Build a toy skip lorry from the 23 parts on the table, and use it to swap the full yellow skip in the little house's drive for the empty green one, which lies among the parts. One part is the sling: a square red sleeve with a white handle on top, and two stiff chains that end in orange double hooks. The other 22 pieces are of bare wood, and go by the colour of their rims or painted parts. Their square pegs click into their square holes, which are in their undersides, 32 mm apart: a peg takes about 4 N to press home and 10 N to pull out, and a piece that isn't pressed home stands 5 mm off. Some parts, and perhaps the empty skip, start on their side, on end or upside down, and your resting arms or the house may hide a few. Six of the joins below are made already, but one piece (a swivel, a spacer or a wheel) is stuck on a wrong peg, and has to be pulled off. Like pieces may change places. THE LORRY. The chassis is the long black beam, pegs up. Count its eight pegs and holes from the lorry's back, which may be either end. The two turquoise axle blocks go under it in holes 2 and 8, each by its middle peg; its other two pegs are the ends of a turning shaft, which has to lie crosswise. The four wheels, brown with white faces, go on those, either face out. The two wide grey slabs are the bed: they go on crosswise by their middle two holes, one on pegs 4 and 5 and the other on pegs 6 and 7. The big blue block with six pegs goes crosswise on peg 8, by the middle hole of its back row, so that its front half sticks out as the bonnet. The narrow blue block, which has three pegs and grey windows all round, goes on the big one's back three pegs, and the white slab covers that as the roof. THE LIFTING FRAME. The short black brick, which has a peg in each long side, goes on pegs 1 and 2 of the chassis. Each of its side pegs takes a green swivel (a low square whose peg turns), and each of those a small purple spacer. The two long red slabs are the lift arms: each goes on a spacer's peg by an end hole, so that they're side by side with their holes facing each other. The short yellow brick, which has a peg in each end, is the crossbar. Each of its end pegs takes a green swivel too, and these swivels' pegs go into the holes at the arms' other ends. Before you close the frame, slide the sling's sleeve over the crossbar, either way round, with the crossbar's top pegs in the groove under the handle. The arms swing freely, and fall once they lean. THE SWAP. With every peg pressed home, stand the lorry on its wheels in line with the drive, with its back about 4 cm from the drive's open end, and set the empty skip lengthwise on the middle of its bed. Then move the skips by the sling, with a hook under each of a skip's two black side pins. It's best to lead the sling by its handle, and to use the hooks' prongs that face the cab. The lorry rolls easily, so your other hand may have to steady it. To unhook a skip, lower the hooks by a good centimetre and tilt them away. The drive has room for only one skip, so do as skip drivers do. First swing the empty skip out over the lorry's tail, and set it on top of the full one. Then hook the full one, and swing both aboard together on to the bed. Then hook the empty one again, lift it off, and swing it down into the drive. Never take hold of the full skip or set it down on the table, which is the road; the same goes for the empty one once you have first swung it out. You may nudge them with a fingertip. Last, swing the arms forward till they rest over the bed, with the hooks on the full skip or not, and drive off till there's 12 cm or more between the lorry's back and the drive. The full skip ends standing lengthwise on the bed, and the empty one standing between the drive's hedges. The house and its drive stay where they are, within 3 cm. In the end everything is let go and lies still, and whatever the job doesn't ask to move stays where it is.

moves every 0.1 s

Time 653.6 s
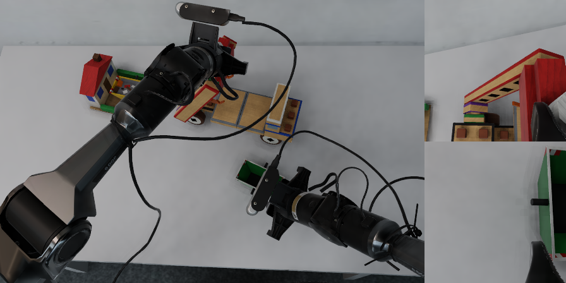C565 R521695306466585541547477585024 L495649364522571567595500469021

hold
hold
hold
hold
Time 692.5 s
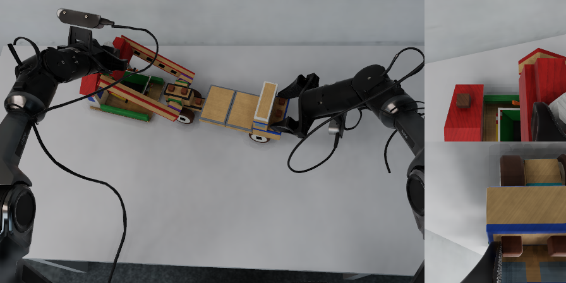C565 R527687352432571520471499404077 L437666381521569569595501470021

L495507501499499497490
L495508501499499496490
L496506501499499496490
L497504500499499497490
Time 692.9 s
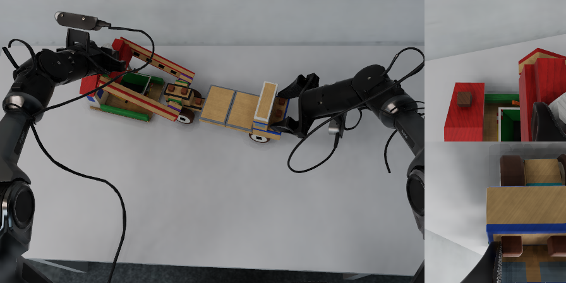C565 R527687352432571520471499404077 L436667381523569569595498470021

L498503500
L499502500
L499502500
L499502499
L499502499
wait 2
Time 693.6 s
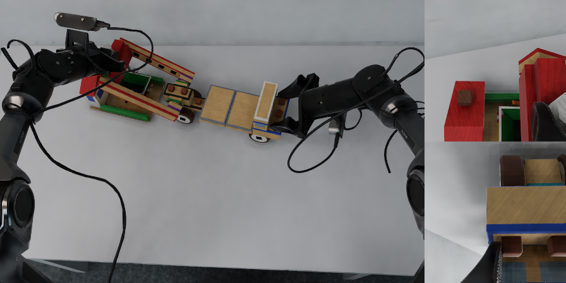C565 R527687352432571520471499404077 L435668381523569569596497471021

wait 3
L499501500
L498502500499500498490
L498503501499500497490
L498503501499500497490
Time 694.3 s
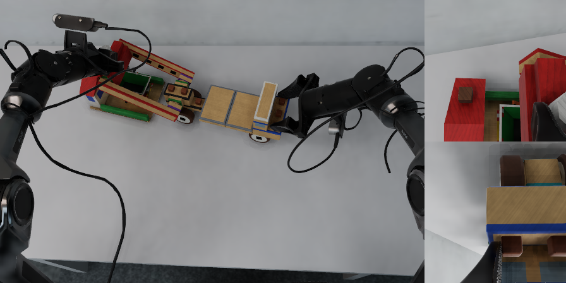C565 R527687352432571520471499404077 L435669381524569568596494472021

hold
hold
hold
hold
L500501500
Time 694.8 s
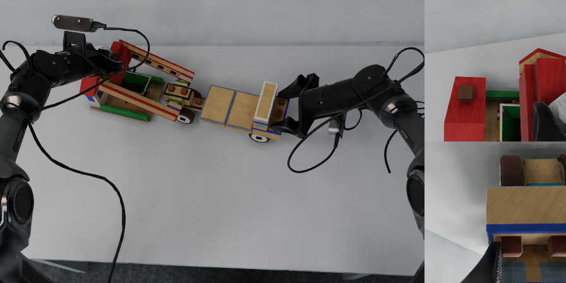C565 R527687352432571520471499404077 L434669381525569568596493472021

L499503501
L501504501501501504490
L502504501502500508490
L502504501503500510490
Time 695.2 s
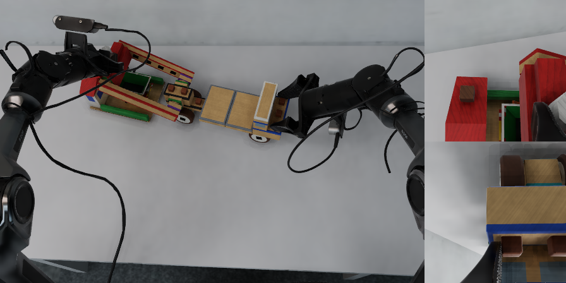C565 R527687352432571520471499404077 L434671382523570568596496472021

L501504501503500511490
L501503501503500510490
L501503500503500509490
L501503500503500508490
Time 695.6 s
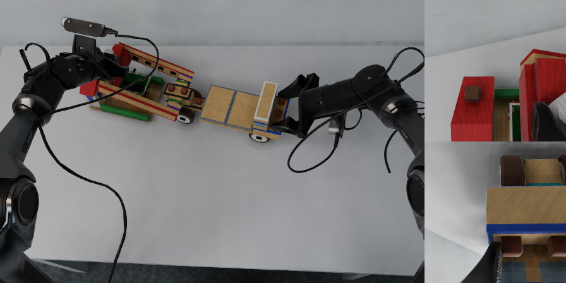C565 R527687352432571520471499404077 L434673382516570570596506472021

L501503500503500508490
L500504500503500506490
L499504500503500504490
L499505500502501501490
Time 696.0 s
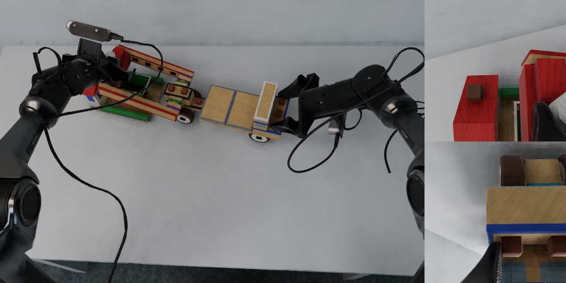C565 R527687352432571520471499404077 L434675382512569571595512472021

L499505501501501499490
L498505501500501497490
L498506501499501495490
L497507501498501493490
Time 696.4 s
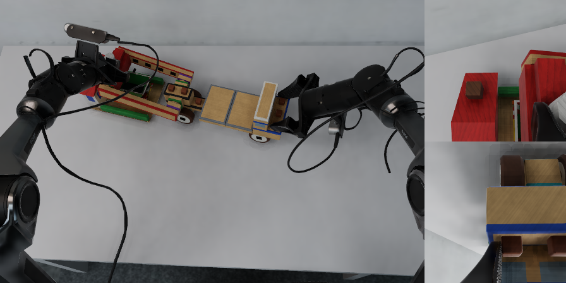C565 R527687352432571520471499404077 L433677382516569570596507472021

L497506502498501492490
L498504502498501491490
L498503502498501491490
L498501502498501490490
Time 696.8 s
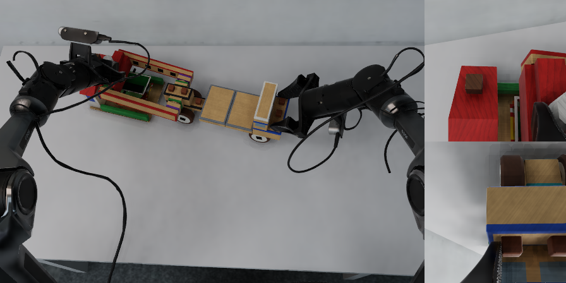C565 R527687352432571520471499404077 L432679382523570568596496472021

L498500502498501488490
L498498501498501489490
L499497501498501490490
L500495501498501493490
